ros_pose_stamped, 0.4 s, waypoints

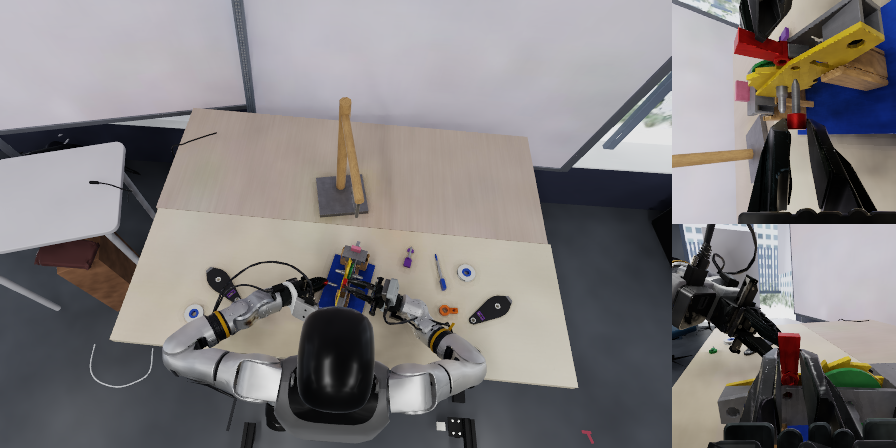R 250 -24 126, 26 95 16, 96 -27 0, 13. L 258 45 103, 50 -77 -39, -48 13 -87, 12. Camera -91 8 1041, 49 1 -87, 7 -100 2
right_pose: {position: {x: 0.2503, y: -0.0237, z: 0.1255}, orientation: {x: -0.517, y: -0.393, z: -0.605, w: 0.461}}
right_gripper: {position: 0.0134}
left_pose: {position: {x: 0.2584, y: 0.0450, z: 0.1031}, orientation: {x: -0.367, y: 0.749, z: -0.547, w: 0.067}}
left_gripper: {position: 0.0123}

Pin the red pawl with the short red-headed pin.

right_pose: {position: {x: 0.2505, y: -0.0240, z: 0.1232}, orientation: {x: -0.517, y: -0.393, z: -0.605, w: 0.461}}
right_gripper: {position: 0.0000}
left_pose: {position: {x: 0.2584, y: 0.0449, z: 0.1033}, orientation: {x: -0.367, y: 0.749, z: -0.547, w: 0.067}}
left_gripper: {position: 0.0000}
